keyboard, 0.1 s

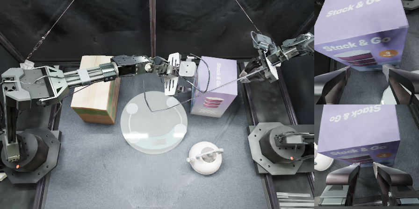R 324 665 410, -68 72 -10, 15 28 95, 22. L 130 692 410, 71 70 13, -12 30 -95, 53. Camera 851, 1 91 41, 100 -1 0

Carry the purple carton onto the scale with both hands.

R> f1 L> d1
